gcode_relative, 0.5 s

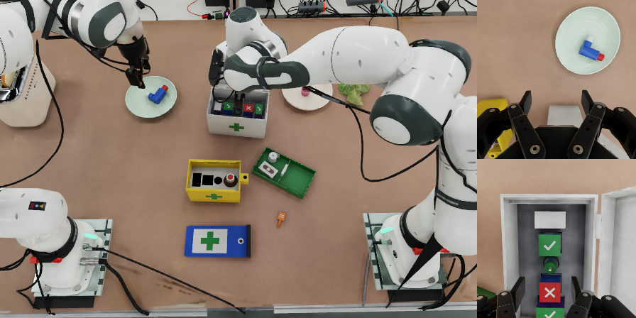R 447 -14 141, -2 2 -100, 99 -14 -2, 60. L 457 285 259, 0 0 -100, 99 -13 0, 74. Camera -231 7 1070, 44 -1 -90, -3 -100 0

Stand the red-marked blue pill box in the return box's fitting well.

T1 G91 G1 X-1.7 Y-14.3 Z-0.5 A-0.1 B0.1 C0.1 S59.9
